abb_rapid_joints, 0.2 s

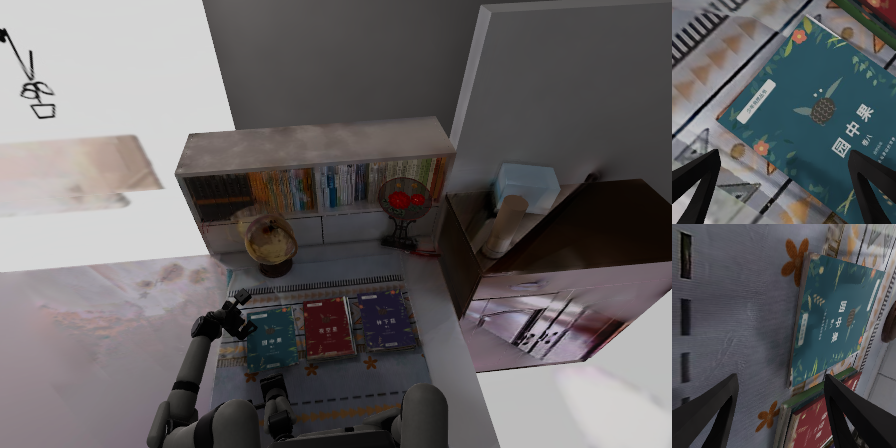R joints -5 3 -90 -98 -100 76 -62, 309 174 73, 65 18 -74, 71 18 68, 61. L joints -13 43 -7 -99 2 43 -58, 533 279 92, 36 -44 -82, -73 -68 4, 90. Camera -113 -13 1204, 70 -4 -71, -8 -100 -3
T_ROB_R: MoveAbsJ [-5.3,2.8,-89.7,-98.4,-100.1,76.0,-62.3], vmax, fine, tool0;
T_ROB_R: g_MoveTo 60.7;
T_ROB_L: MoveAbsJ [-12.8,43.3,-7.5,-99.4,2.2,42.6,-57.9], vmax, fine, tool0;
T_ROB_L: g_MoveTo 90.0;

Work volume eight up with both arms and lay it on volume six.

T_ROB_R: MoveAbsJ [-3.6,2.1,-88.9,-96.9,-101.4,74.8,-64.1], vmax, fine, tool0;
T_ROB_R: g_MoveTo 60.4;
T_ROB_L: g_MoveTo 89.4;
